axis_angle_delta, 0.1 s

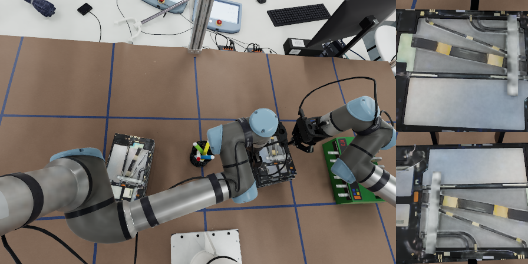R 428 -342 146, -3 24 -97, 99 12 0, 0. L 404 -171 133, 3 -25 -97, -99 -13 1, 88. Camera 149 195 980, 36 -18 -92, -7 -98 17

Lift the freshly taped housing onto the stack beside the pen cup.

right position: -0.8 5.3 4.2; rotation: 0.42 -0.01 -0.91 1.5
left position: -0.1 4.9 4.2; rotation: -0.21 -0.03 -0.98 2.0
